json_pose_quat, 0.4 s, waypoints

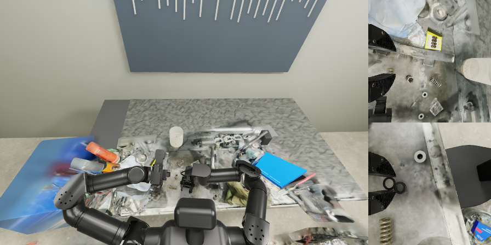R 327 8 42, -1 0 -100, 20 98 0, 23. L 363 159 230, 45 -6 -89, -9 -100 2, 40. Camera -96 62 1199, 67 -3 -74, -1 -100 3
{"right": {"position": [0.327, 0.008, 0.042], "rotation": [0.004, -0.101, -0.995, -0.001], "gripper": 0.023}, "left": {"position": [0.363, 0.159, 0.230], "rotation": [0.022, 0.971, -0.041, 0.233], "gripper": 0.040}}

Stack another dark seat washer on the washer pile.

{"right": {"position": [0.330, 0.015, 0.042], "rotation": [0.002, -0.088, -0.996, 0.003], "gripper": 0.013}, "left": {"rotation": [0.022, 0.971, -0.041, 0.234], "gripper": 0.041}}
